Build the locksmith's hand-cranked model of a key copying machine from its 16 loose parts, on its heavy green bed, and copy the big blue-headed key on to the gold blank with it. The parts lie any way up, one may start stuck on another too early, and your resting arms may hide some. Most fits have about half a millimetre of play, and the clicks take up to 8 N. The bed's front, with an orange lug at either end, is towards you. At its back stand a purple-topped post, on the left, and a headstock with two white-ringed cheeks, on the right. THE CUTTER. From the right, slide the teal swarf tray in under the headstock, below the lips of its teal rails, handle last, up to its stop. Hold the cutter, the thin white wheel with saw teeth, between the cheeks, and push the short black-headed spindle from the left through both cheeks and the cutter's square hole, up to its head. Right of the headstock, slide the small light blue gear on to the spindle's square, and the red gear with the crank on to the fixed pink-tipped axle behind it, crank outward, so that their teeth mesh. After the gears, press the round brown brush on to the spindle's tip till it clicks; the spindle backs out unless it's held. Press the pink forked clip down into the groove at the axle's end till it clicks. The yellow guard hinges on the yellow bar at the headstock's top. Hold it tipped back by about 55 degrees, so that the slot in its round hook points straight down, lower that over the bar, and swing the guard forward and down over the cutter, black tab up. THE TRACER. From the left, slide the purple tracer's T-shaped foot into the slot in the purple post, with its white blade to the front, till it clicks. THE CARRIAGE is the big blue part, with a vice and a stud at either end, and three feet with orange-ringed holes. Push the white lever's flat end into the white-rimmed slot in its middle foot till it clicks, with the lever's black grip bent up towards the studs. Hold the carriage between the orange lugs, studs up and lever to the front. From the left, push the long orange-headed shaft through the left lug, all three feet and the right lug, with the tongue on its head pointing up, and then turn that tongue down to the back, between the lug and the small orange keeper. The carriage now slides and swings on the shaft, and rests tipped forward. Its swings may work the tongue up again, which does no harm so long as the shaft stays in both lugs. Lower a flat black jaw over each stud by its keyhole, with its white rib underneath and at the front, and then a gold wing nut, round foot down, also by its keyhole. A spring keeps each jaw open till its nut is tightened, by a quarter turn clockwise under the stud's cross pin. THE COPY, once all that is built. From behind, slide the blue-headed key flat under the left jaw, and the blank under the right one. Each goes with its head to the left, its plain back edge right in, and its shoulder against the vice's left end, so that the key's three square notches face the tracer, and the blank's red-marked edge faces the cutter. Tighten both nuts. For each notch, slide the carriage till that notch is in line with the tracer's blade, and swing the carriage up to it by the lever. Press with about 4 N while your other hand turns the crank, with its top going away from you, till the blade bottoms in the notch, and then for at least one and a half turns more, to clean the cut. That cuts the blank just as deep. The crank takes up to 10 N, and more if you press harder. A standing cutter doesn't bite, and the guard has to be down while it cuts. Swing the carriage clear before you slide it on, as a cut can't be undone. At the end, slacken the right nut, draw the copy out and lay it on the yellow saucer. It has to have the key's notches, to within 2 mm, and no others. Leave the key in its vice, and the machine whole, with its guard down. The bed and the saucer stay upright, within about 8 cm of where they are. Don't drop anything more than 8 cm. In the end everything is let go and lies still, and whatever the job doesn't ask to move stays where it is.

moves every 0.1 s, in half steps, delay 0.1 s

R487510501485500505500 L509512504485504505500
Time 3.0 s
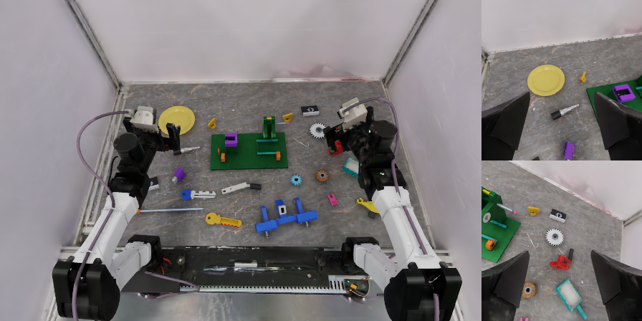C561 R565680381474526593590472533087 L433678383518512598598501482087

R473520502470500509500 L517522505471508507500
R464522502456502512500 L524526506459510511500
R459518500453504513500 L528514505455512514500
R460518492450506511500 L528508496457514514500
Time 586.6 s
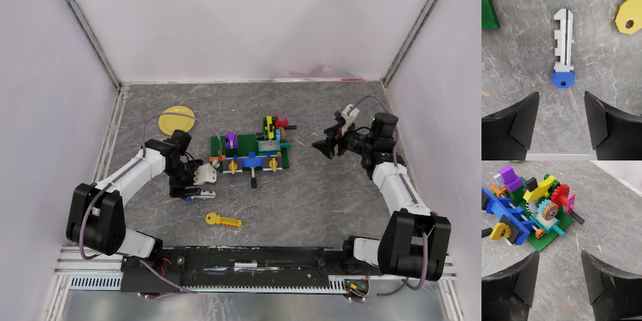C561 R552695380428529562566502575059 L446725348528596501498502400061

L491512492498504506500
L491512490497502507500
L491510490497502507500
L491510492498502506500
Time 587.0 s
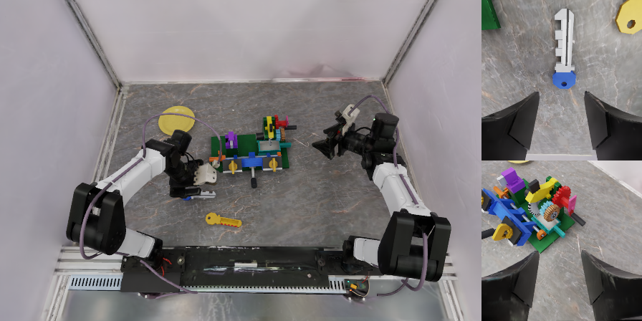C561 R552694379427528562565502576059 L445725348528596501498502400061

L492506494
L495504496
hold
hold
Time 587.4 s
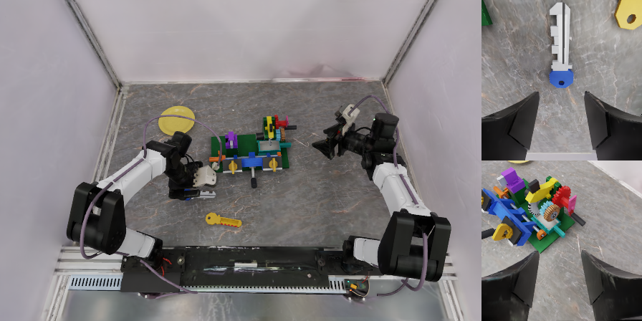C561 R552694379427528562565502576059 L444726348526597500497501400061

hold
hold
L502518501
L504532502501502498500
L506542502
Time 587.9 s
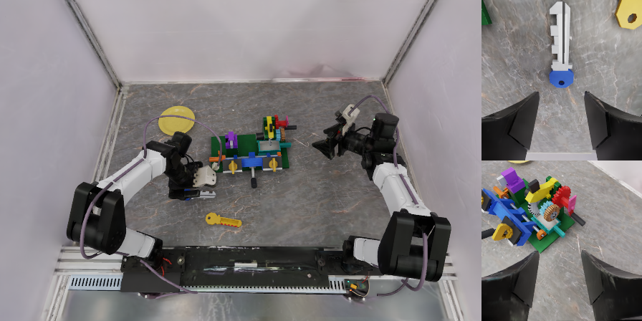C561 R552694379427528562565502576059 L444727347526597500497501400061

L507530505
L506522511505502498500
L505518515506500496500
L502520512
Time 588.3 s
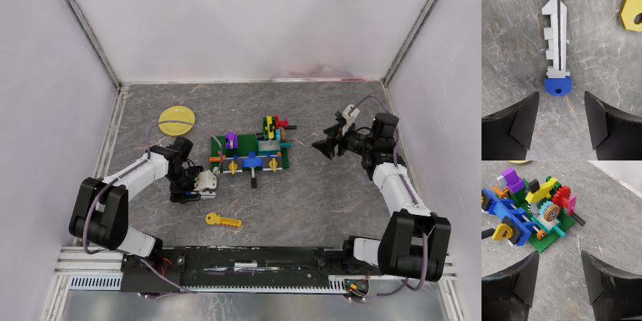C561 R552694379427528562565502576059 L444733347525597499497500400061

L501518509
L503516508
L501516507
L500518504
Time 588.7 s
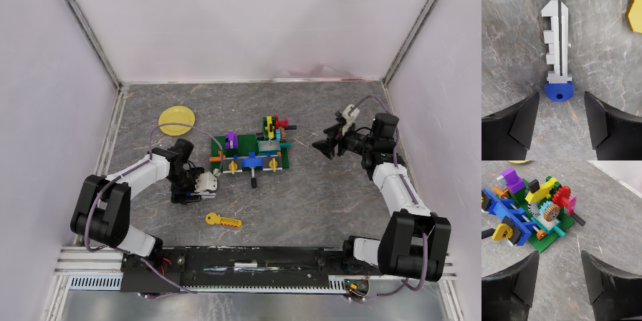C561 R552694379427528562565502576059 L444735347525597500496501400061

L500516504
L501510507
L501504507
L501502507
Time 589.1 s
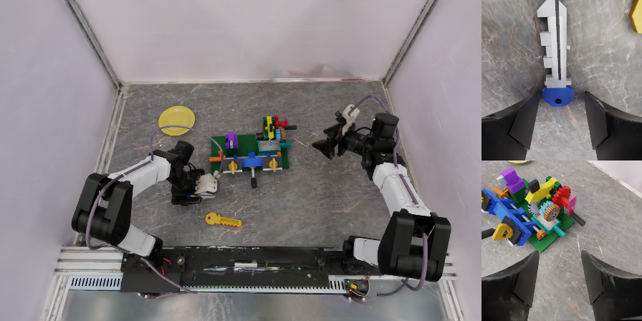C561 R552694379427528562565502576059 L444738347525597500496501400061

L501502507
L501502507
L501502507
L501502507
L501502507
L501502507
L501502507
L501502507
L501502507
L501502507
L501502507501498498460
L501502507501498498460
L501502507501498498460
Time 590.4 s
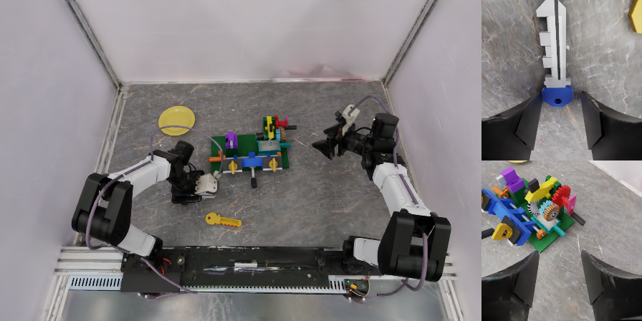C561 R552694379427529562565502576059 L444738347525597499496501400046

L501502507501498498461
L501502507501498498460
L501502507501500498460
L501502507
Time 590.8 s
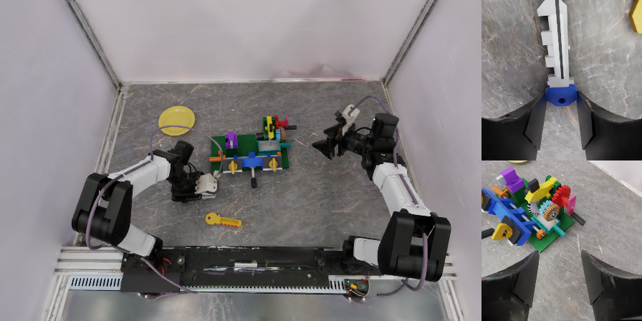C561 R552694379427529562565502576059 L444738347526597500496501400040

L501502507
L501502507
L501502507
L501502507
L501502507
L501502507
L501502507
L501502507
L501502507
L501502507
L501502507
L501502507
L499476497497500501490
L495450487495498502490
L480422491
L468394499499500502490
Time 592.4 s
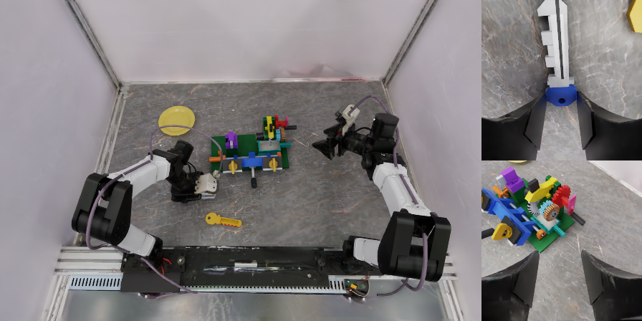C561 R552694379427529562565502576060 L443736346525597498496499400040

L448380521511500505490
L435382531517502507490
L461404540524502510490
L494420550529502513490
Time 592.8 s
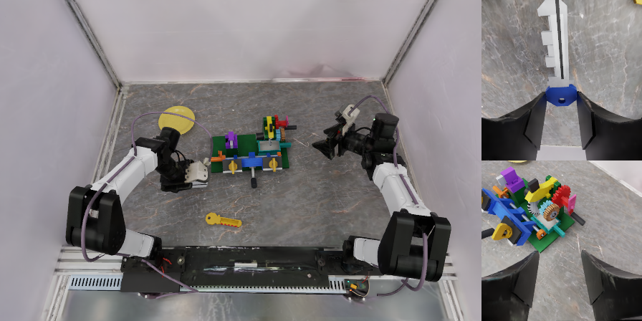C561 R552694379427529562565502576060 L437722352525597505500505400040

L523436553532502511490
L550428567542498509490
L563414581550492504490
L578398592559486499490
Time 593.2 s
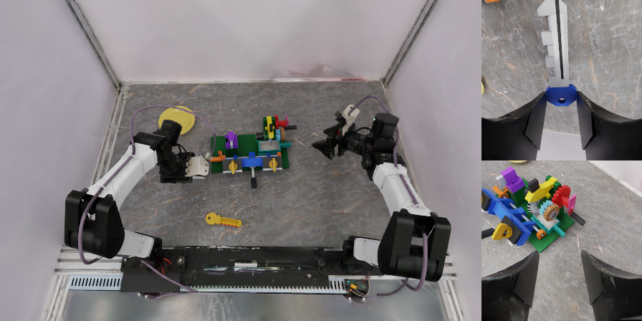C561 R552694379427529562565502576060 L439716357519597515495516401040

L586386593562484492490
L590400580556482487490
L593418563548482484490
L589434551540484482490
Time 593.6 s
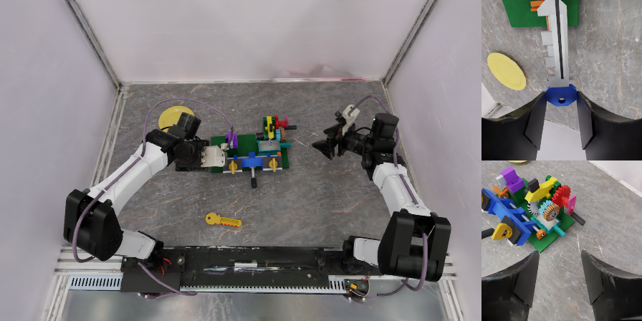C561 R552694379427529562565502576060 L452707367520591537496538408040

L585464540530486485490
L578484535523486488490
L570494530517488490490
L553490525515490489490
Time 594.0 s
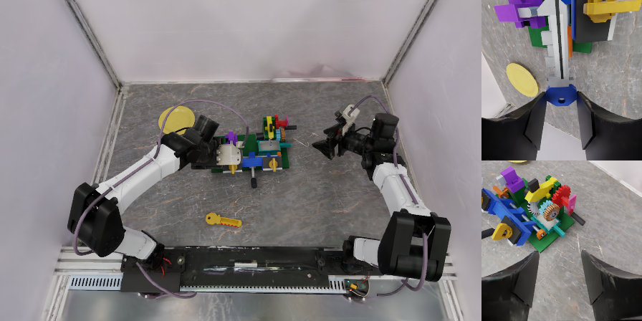C561 R552694379427529562565502576060 L463707370522587545499546411040

L535490526515490489490
L521490526515490489490
L516498524512492492490
L512508518509494495490
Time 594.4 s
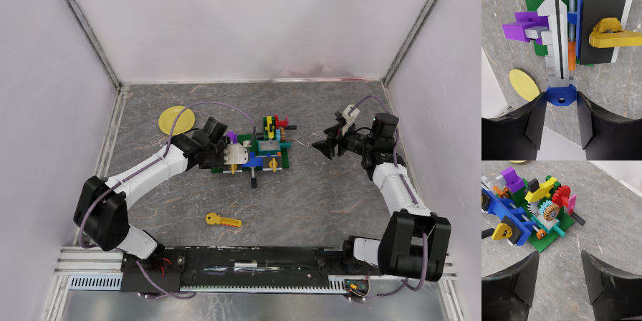C561 R552694379427529562565502576060 L467709372522585548502549413040

L510504513507494494490
L507500514507494494490
L507498514507494494490
L507502514507494494490
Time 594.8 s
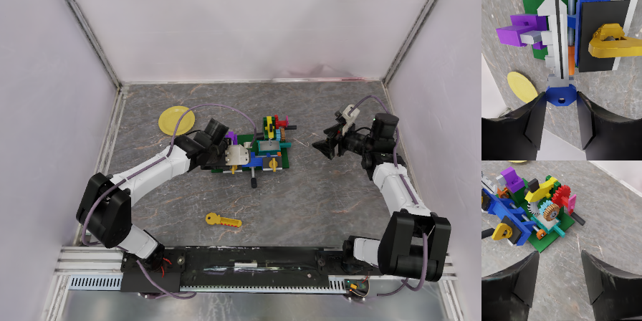C561 R552694379427529562565502576060 L468712373522585548502549413040

L508506512507496494490
L506504511507496494490
L506496511507496494490
L508488512507496494490
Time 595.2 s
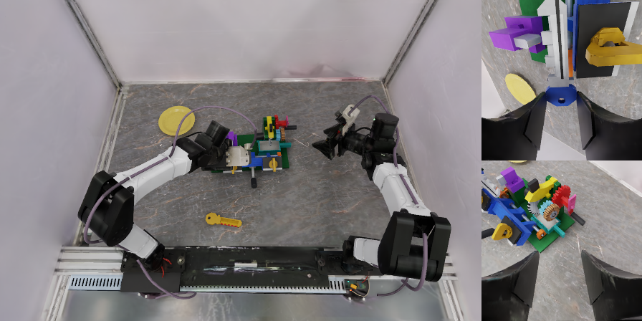C561 R552694379427529562565502576060 L468715374522585548502549413040

L506486511507496494490
L504486510506494496490
L504486510506494496490
L505486509506496496490
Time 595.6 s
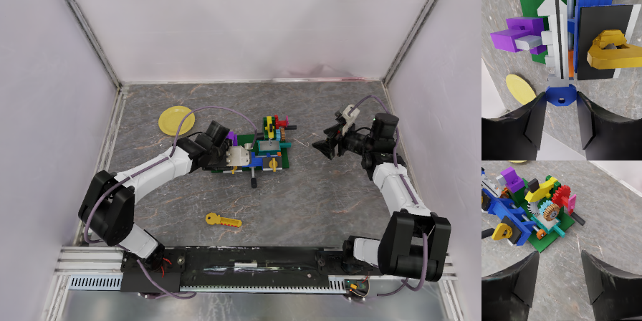C561 R552694379427529562565502576060 L468715374523584549502550413040

L504488506506496496490
L504490506
L503490503
L502492501
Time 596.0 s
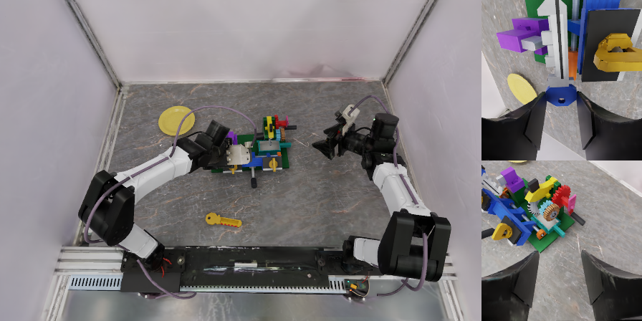C561 R552694379427529562565502576060 L469714375523583551504551414040

L501494498
L500494500
L500494500
L500494500
L501494498
L501494498
L500496500
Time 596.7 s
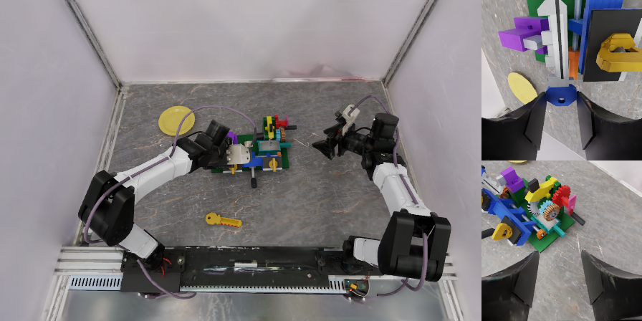C561 R552694379427529562565502576060 L469714375523583551505552414040

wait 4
L502504494499504502490
L505506489500506504490
L505506487500506504490
L503510484499508506490
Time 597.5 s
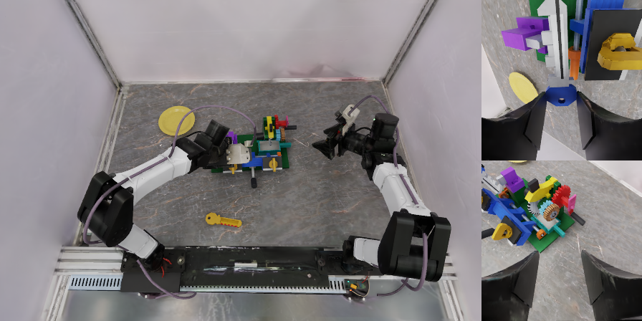C561 R552694379427529562565502576060 L469713375523582552505552415040

L503514482499510506490
L500514485499508506490
L500510489499506506490
L501506494500504504490
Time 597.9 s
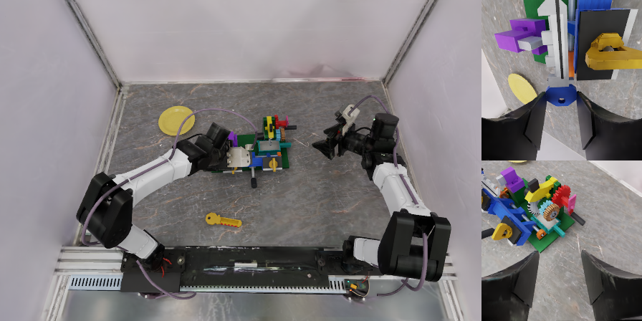C561 R552694379427529562565502576060 L469714373523583551503552414040

L500504496
L500504496
L502504496
L502504496
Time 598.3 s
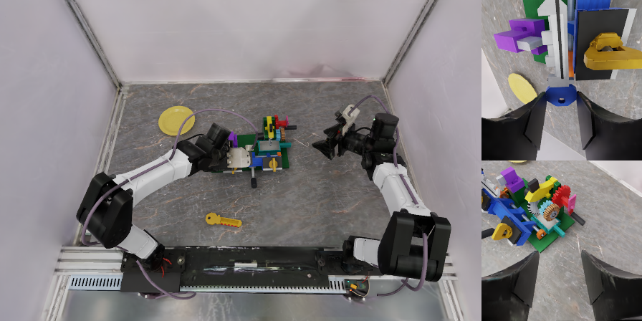C561 R552694379427529562565502576060 L469714373523583551502552415040

L500504496
L499506497
L499504497
hold
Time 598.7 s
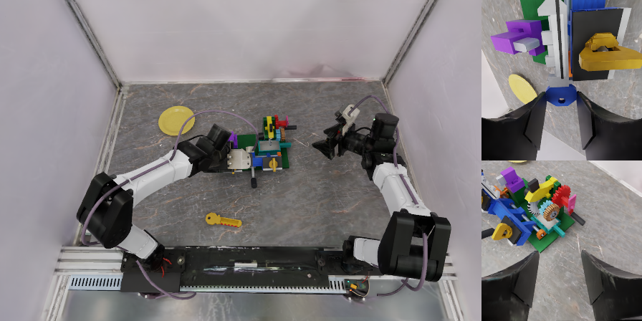C561 R552694379427529562565502576060 L469715373522583551500552415040

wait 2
L500500500
L501502498
L502504494501502498490
L501504492
L501504492
L503502493
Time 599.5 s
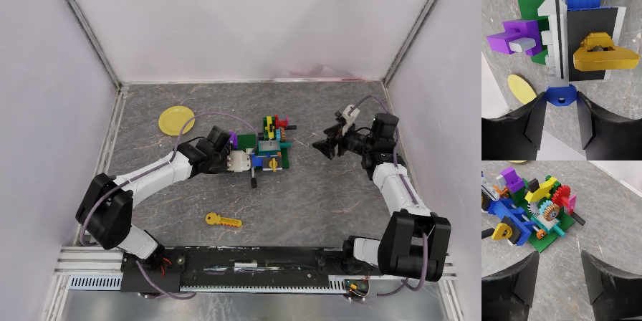C561 R552694379427529562565502576060 L469715372523583551500552415040

L502504494
L502504494
L500502496
hold
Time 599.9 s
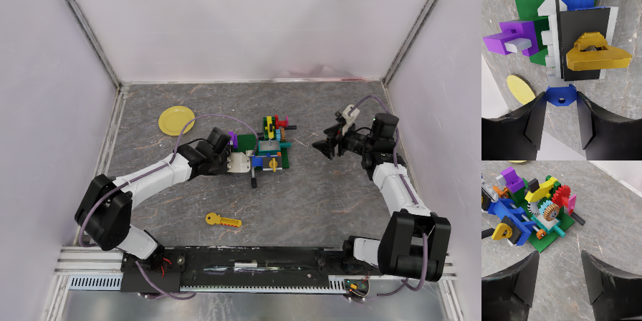C561 R552694379427529562565502576060 L469716371523583551499552415040

hold
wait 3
L500506500
L500510500496498498490
L502510494
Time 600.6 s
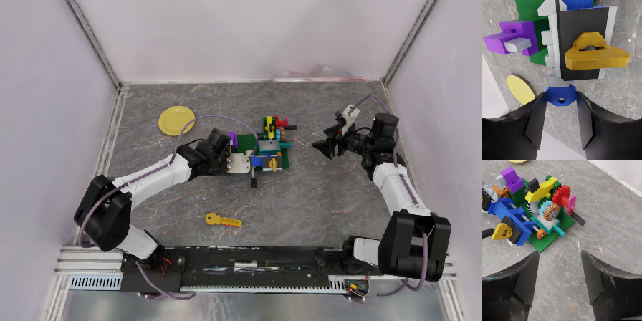C561 R552694379427529562565502576060 L469716371523583551499552415040

L504510491
L508510491
L512510492498500499490
L510506496
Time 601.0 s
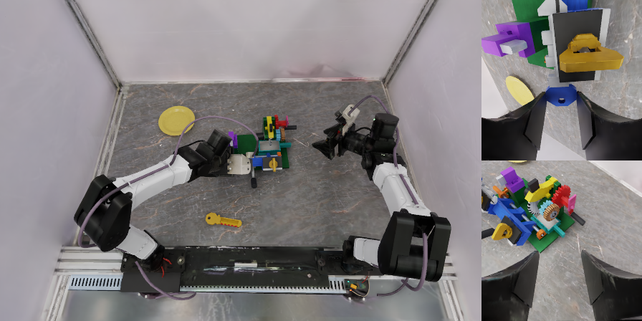C561 R552694379427529562565502576060 L470717370524583550499552415040

L505506498
L503508497
L503508497
L505508498
L505508498
L505508498
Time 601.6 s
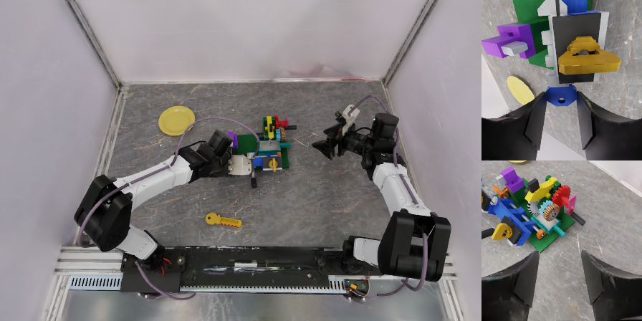C561 R552694379427529562565502576060 L470716370523583551499553415040

L503506499
L503506499
L503506499
L504506500
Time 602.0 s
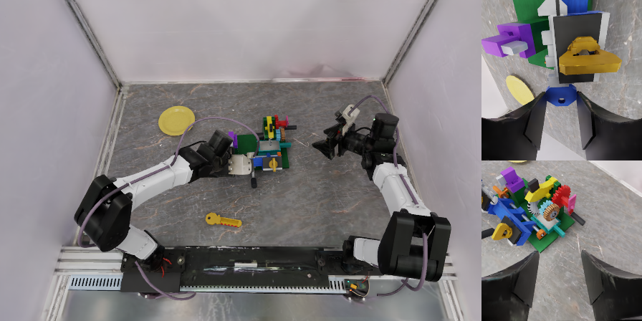C561 R552694379427529562565502576060 L470717370523583551500553415040

L504506500
L504504500
L503504499
L503504499
L503504499
L503502499
L503502499
L503502499
L503502499
L503502499
L503502499498500499517
L500500500500500500517
L500500500500500500517
L496492500
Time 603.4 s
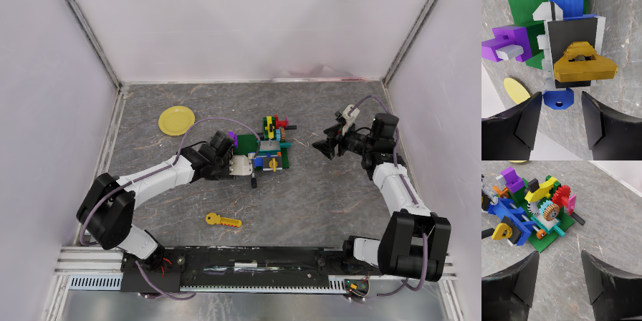C561 R552694379427529562565502576060 L471718369523584549499551414054

L492486503
L491486505
L491486505
L492486503
L492488503
L492492503
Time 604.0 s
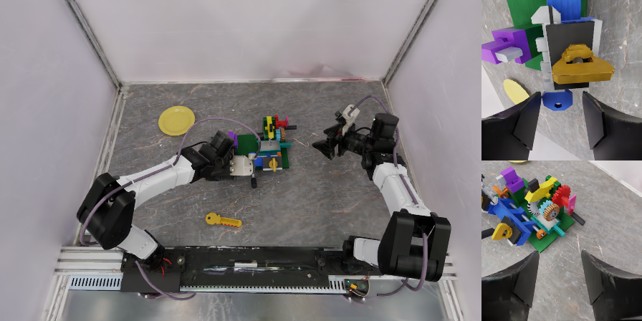C561 R552694379427529562565502576060 L471718369524583550499551414056

L493498501
L493502501
L496504498
L496504498
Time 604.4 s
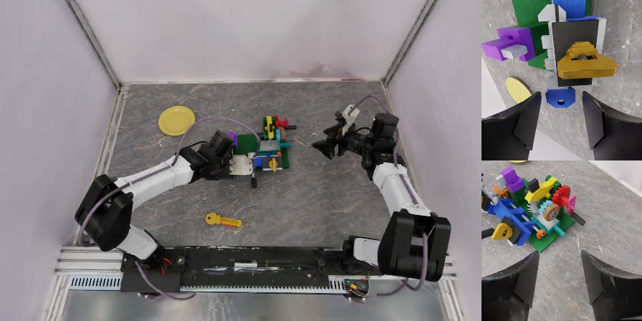C561 R552694379427529562565502576060 L471717369524583551499553415056

L498504499
L498504499
L499504497
L499504497
L499504497
L498504499
L499504497
L499504497
L498482484
L498462469497498501500
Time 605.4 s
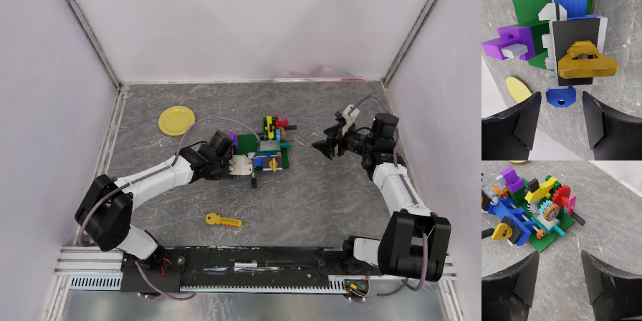C561 R552694379427529562565502576060 L471717369524583551499553415056

L501442461493488497500
L509424463491480490500
L513428479490466483500
L510446491486456481500
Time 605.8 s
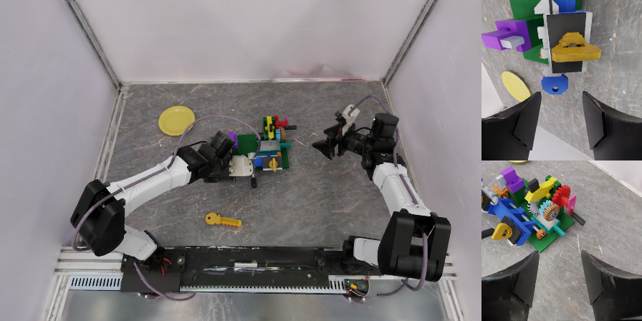C561 R552694379427529562565502576060 L471711365522585549504549413056

L505466493482452481500
L509478495481450483500
L512486497479448482500
L512488497479448482500
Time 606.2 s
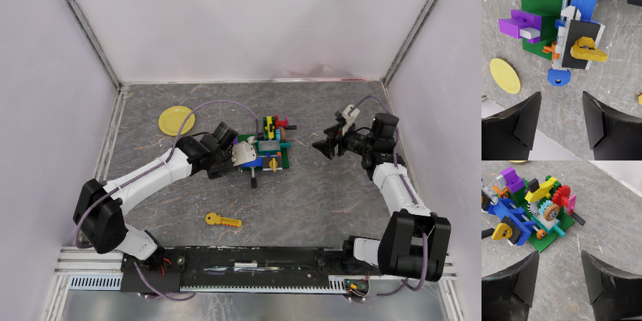C561 R552694379427529562565502576060 L472705364519586547527542413056

L512486498481446483500
L513484499481446483500
L515484500483446484500
L515484500483444484500
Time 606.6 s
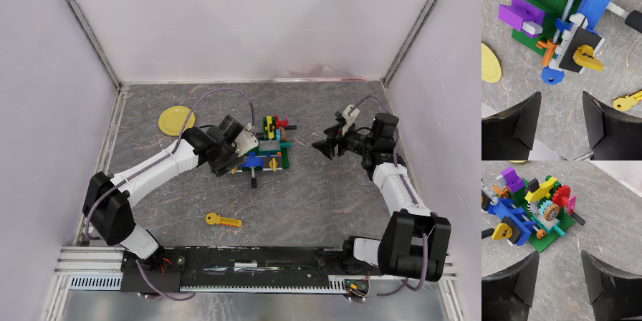C561 R552694379427529562565502576060 L475704364515589543550531419056

L513484499485444485500
L513484499485444485500
L513484501484444487500
L512484503484442487500
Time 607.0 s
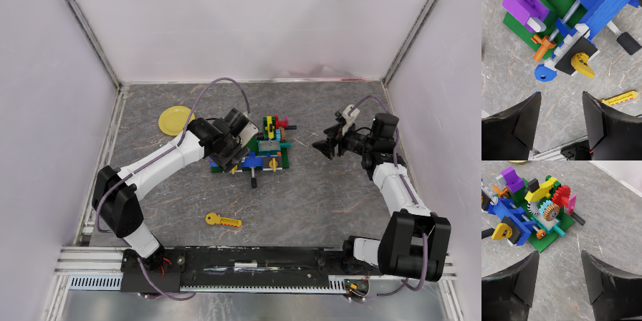C561 R552694379427529562565502576060 L477702364512591539570521432056

L512484503486442487500
L510486502486440487500
L510486502487442490500
L511486505487440490500
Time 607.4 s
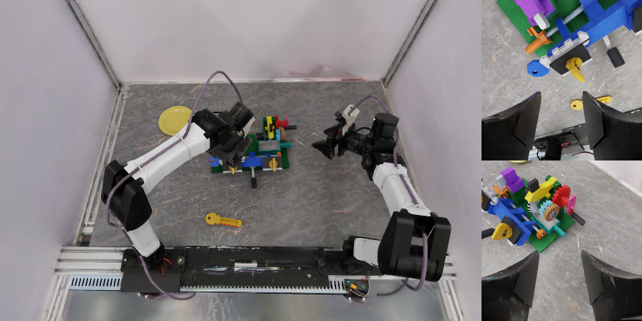C561 R552694379427529562565502576060 L480700364508593536586512451056

L510486507487440490500
L508486506488440493500
L508486508488440493500
L508488508490442493500
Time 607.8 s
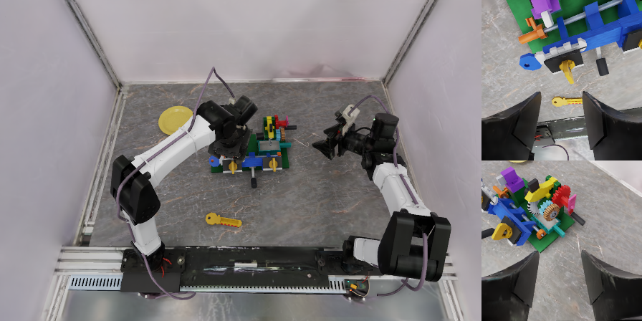C561 R552694379427529562565502576060 L483698365504595532597504475056

L506498507492446494500
L504508506491452496500
L499510506494466498500
L499510506498478499500
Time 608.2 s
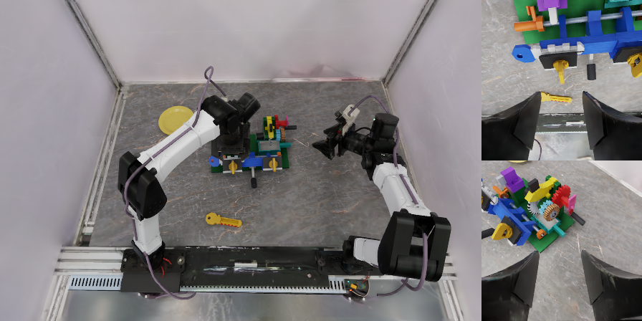C561 R552694379427529562565502576060 L484698365500596528600500498056

L498510506500488500500
L498514506499494502500
L497520503
L497522503
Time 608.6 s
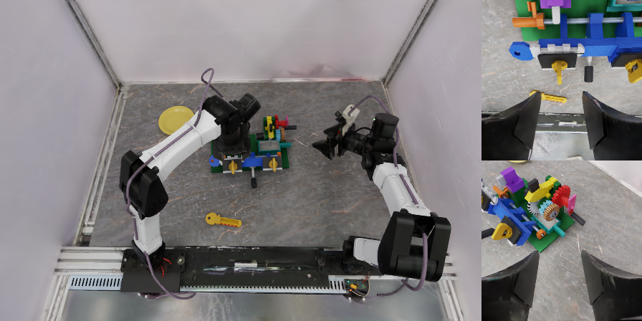C561 R552694379427529562565502576060 L485699365499596527600500504056

L498520504
L499512506
L499506506
L499506506
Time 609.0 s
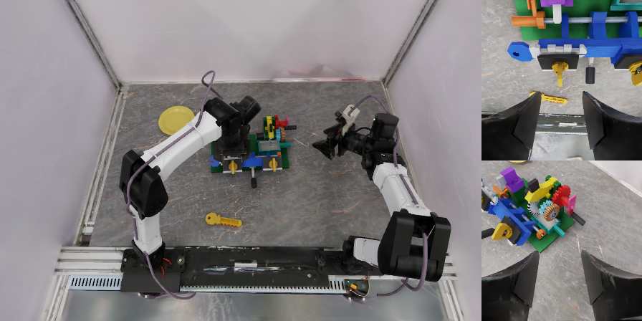C561 R552694379427529562565502576060 L485701365499597526600500504056

L498506504
L498504504
L497504503
L497504503
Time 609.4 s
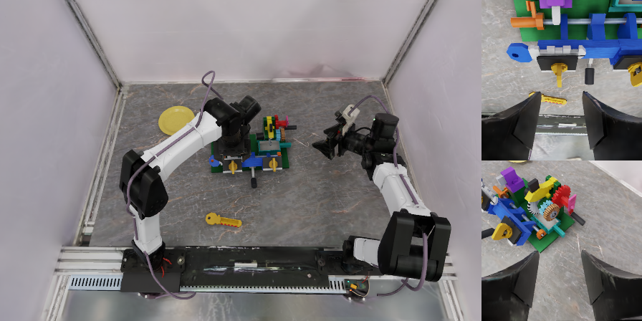C561 R552694379427529562565502576060 L485701365499596527600500504056

L497504501
hold
hold
hold
